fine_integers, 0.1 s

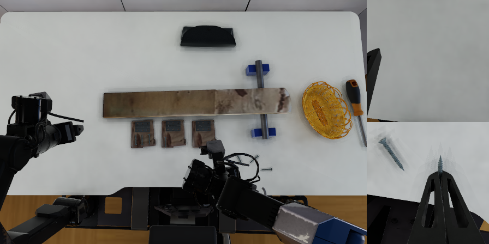R 123 -88 44, 21 4 -98, 20 -98 0, 4. L 221 328 121, 25 5 -97, 21 -98 0, 94. Camera 151 2 840, 14 1 -99, 3 -100 0
12313,-8799,4435,-30848,-3145,-3309,415,22116,32783,12085,-30739,-3204,-4015,9404

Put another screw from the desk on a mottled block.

13781,-6835,5125,-30914,-2666,-3348,0,22112,32784,12073,-30736,-3206,-4012,9468
